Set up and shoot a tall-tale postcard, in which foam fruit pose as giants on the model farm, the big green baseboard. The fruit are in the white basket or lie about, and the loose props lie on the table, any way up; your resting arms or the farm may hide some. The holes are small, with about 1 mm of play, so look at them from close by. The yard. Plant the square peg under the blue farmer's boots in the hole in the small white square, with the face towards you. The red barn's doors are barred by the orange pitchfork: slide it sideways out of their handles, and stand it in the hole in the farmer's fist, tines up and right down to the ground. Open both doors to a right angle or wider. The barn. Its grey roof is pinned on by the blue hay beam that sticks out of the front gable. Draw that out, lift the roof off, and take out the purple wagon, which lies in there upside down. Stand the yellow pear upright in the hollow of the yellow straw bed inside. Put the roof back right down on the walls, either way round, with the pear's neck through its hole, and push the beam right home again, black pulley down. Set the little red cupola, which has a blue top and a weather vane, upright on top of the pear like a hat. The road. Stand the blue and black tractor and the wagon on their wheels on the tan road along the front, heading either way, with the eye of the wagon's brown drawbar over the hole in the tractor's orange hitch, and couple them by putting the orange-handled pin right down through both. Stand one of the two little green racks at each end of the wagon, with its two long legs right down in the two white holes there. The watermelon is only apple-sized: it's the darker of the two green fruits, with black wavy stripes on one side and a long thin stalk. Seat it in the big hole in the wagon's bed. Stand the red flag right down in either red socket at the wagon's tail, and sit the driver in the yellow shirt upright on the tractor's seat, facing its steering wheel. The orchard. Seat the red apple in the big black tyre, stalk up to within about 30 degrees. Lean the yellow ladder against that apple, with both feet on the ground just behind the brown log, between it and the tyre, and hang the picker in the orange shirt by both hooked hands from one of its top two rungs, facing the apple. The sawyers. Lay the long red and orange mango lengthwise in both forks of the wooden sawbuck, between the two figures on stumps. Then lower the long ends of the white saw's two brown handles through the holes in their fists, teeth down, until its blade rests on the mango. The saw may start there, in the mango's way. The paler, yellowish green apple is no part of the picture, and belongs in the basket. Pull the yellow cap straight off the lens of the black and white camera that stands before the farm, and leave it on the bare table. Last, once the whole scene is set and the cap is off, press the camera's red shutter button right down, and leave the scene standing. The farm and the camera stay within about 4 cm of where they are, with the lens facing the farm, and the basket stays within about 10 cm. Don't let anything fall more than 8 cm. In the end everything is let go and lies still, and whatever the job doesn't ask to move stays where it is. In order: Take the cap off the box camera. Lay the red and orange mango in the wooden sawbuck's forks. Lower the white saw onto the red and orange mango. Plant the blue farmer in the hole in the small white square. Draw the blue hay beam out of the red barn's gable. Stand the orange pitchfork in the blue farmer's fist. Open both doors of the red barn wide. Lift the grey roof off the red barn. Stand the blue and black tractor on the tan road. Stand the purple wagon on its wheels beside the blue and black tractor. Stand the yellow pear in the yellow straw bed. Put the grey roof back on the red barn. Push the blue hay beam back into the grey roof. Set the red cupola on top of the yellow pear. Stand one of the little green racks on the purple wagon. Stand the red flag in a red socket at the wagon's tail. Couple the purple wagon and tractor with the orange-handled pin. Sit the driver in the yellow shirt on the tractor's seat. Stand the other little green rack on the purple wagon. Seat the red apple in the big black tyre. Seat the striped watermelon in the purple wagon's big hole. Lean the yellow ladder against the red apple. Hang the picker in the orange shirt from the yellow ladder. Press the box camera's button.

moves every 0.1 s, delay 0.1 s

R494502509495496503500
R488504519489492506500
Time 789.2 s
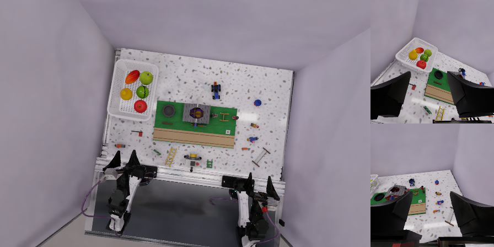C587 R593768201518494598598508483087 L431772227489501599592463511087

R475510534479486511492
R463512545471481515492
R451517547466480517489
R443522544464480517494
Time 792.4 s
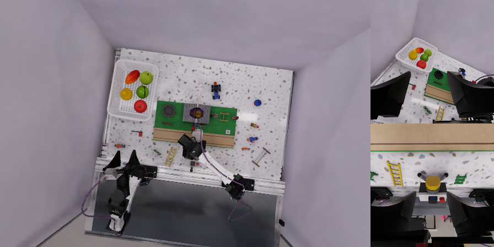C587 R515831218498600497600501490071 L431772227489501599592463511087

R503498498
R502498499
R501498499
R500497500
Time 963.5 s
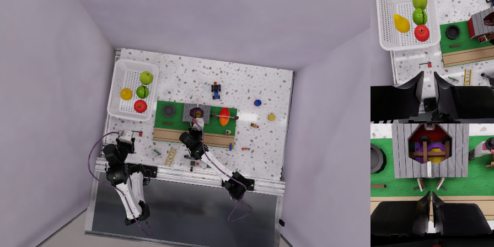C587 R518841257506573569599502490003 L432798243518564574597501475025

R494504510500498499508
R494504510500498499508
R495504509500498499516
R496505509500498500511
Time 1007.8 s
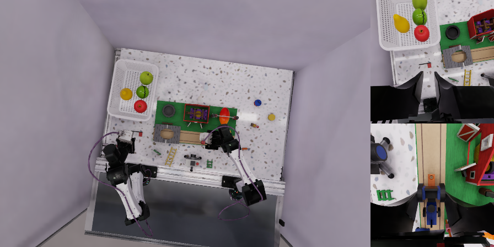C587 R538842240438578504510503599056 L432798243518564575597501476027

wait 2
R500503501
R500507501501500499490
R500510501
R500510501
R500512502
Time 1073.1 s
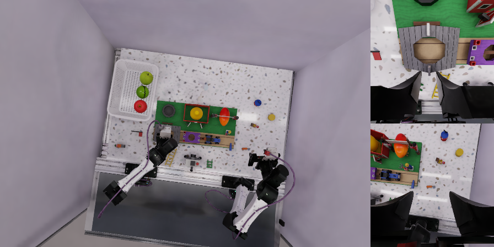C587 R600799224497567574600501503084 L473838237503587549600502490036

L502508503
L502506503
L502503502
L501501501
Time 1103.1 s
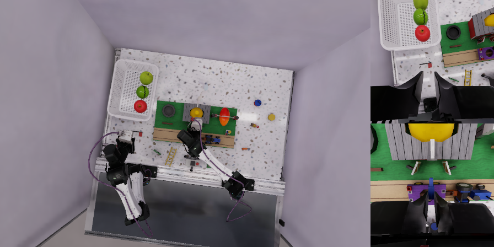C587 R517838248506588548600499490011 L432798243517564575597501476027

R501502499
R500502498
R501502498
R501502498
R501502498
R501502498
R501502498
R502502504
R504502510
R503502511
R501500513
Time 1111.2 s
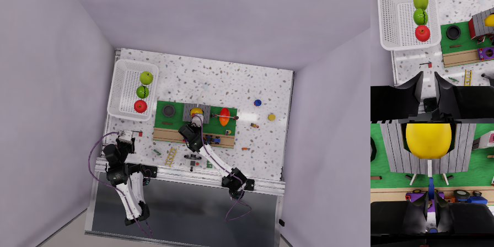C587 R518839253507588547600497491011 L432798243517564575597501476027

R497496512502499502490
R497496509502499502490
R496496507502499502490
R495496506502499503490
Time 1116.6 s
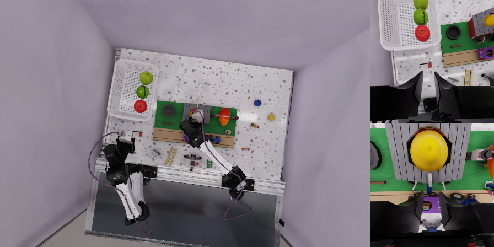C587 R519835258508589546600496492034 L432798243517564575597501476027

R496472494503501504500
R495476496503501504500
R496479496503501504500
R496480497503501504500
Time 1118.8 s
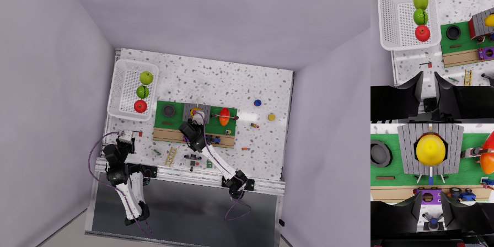C587 R518825256506588548600499490051 L432798243517564575597501476027

R529462530495502500500
R550479539492502499500
R567497544489501498500
R572512538488498498500
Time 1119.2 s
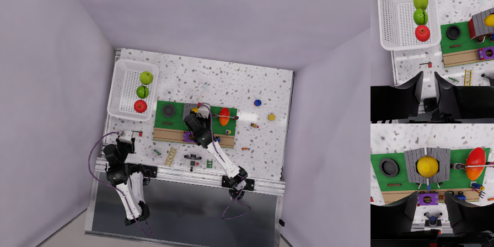C587 R526813267507587549599501485061 L432798243517564575597501476027

R567515534490495500500
R563514532494493502500
R563511532497492504500
R564512531499492504500
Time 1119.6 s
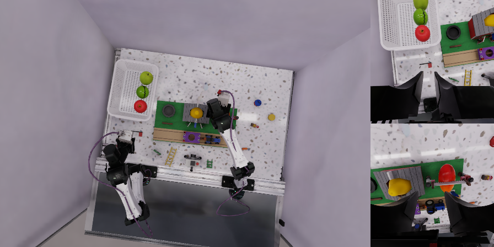C587 R550817279511591540598497480061 L432798243517564575597501476027

R567515529500492504500
R568516525501491503500
R569516523502491503500
R570515519503491503500
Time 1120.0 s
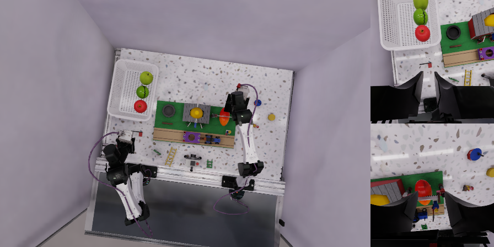C587 R575820286511591539598497480061 L432798243517564575597501476027

R572514517504491502500
R573513513505491502500
R573513510505491501500
R560522508505491501500
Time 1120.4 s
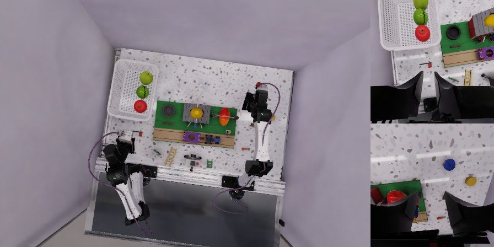C587 R600823288511591541598497480061 L432798243517564575597501476027

R547532507505491501500
R523540509505491502500
R507541513505491502500
R498533519506492502500
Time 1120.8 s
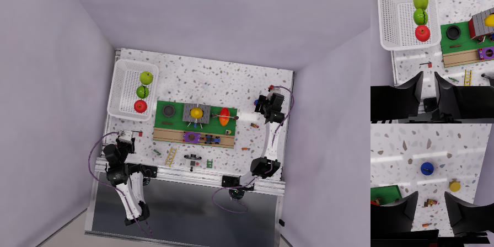C587 R617832286512591540598496481061 L432798243517564575597501476027

R498525521507494502500
R498516520506495502500
R497512517506495502500
R496508513505495503500
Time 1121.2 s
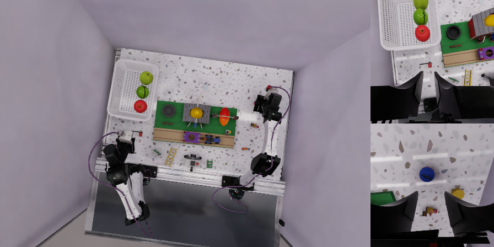C587 R617840289511590542598496483061 L432798243517564575597501476027

R495505510504495503500
R495504508503496503500
R495504507503496503500
R495505507502496503500
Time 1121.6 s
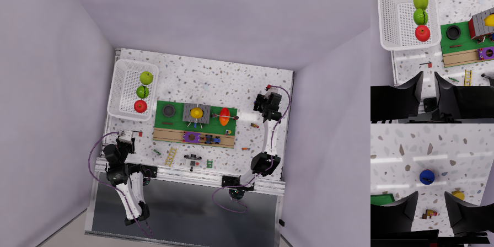C587 R618840290511589544599496483061 L432798243517564575597501476027

R495505507502496503500
R495505505502496503500
R497502504502497502500
R498499503
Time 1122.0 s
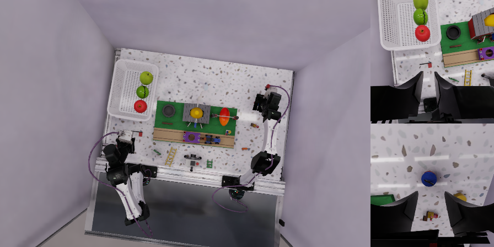C587 R616842291508589545599498486061 L432798243517564575597501476027

R500498501
R501498500
R501499499
R501499498
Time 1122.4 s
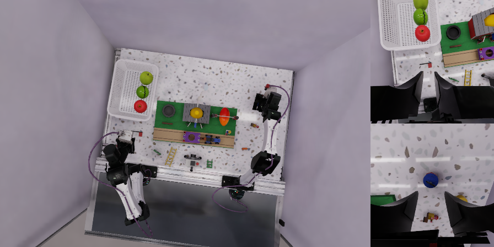C587 R616842292506588546599499488061 L432798243517564575597501476027

R501499498
R501498499
R501497500
R501497500
R501497500
R501505505500502500500
R500512510500504501500
R501513510500504501500
R501518512500504501500
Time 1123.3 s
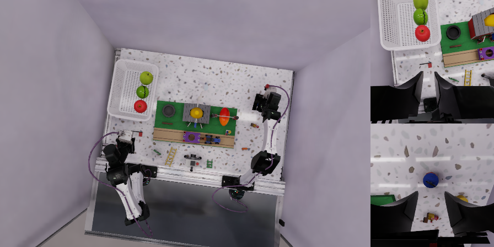C587 R616843292506589545599499487061 L432798243517564575597501476027

R501516513501503501500
R502513514502503500500
R502510515503502500500
R502509514503502500500
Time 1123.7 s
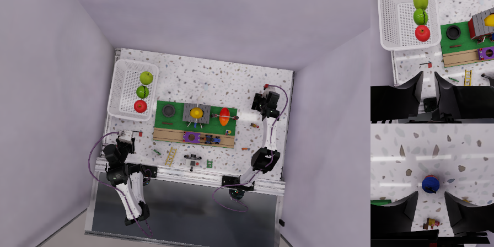C587 R616849293506590544599500486061 L432798243517564575597501476027

R501509513502502500500
R501507511
R500508511
R501507511
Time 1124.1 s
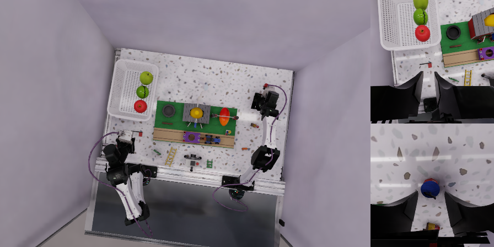C587 R616852294506590544599500486061 L432798243517564575597501476027

R501505512502502500500
R500503511502502500500
R500501510502502500500
R500499510503502500500
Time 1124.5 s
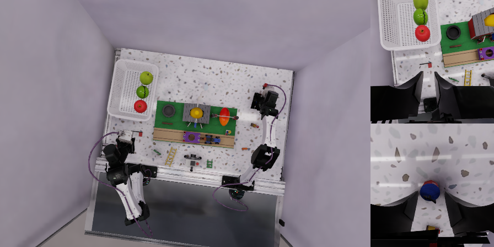C587 R617854295506590544599500486061 L432798243517564575597501476027

R500499509502502500500
R500499509502502500500
R500500507
R499500504
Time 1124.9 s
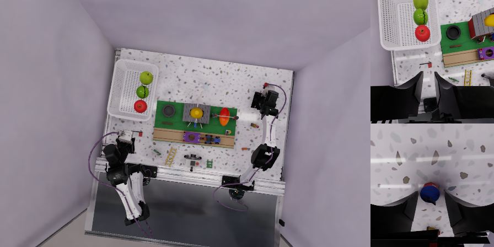C587 R617853297506589545599501485061 L432798243517564575597501476027

R499501502
hold
hold
hold
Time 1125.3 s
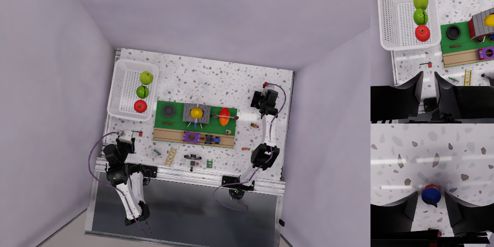C587 R616854297506589546599501485061 L432798243517564575597501476027

hold
hold
R500499499500500500469
R500499499500500500469
R500499499500500500478
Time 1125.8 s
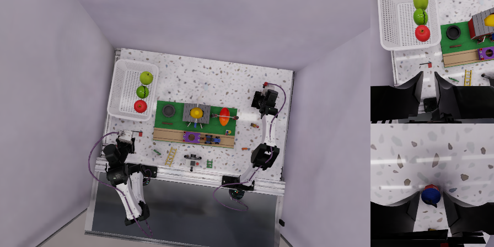C587 R616854297507589545599500485047 L432798243517564575597501476027

R500499499500500500491
R500499499500500500491
R500499499500500500491
R500490499
R500481499
R500472499
R500466499
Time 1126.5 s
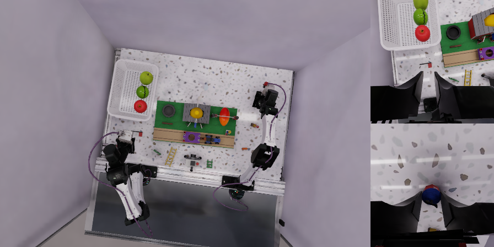C587 R617852298507589546599500484041 L432798243517564575597501476027

R499468497
R499471494
R498476493
R499478493
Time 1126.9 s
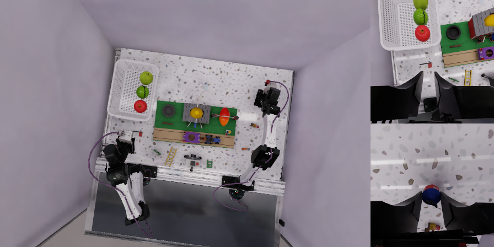C587 R617847299507589546599500484041 L432798243517564575597501476027

R499480494
R499481495
R499482496
R500482497
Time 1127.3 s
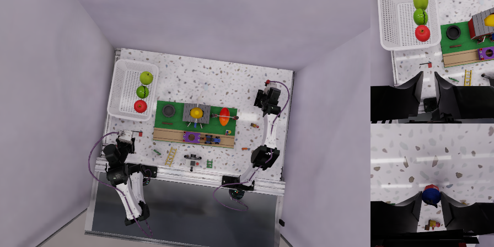C587 R617846298506590544599501484041 L432798243517564575597501476027

R500482497
R500482498
R500482499
R500484500
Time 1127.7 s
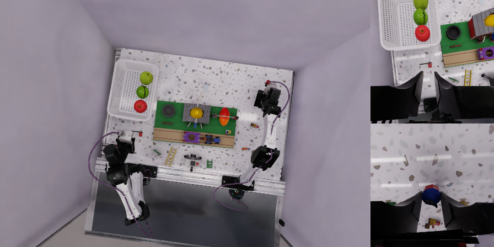C587 R616845297506590544599501484041 L432798243517564575597501476027

R500490501
hold
R500504499
R500506498
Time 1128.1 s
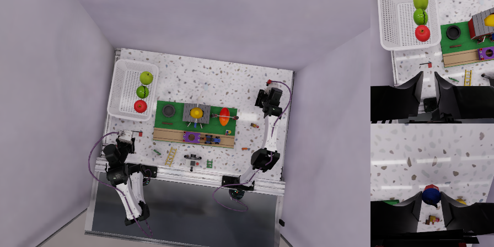C587 R616840298507588546599500485041 L432798243517564575597501476027

R500506499
R500506499
R500506499
R500506499
R500506499
R500505499
R500505499
R489497503500498500490
R478489507500496500490
R457479511502492500490
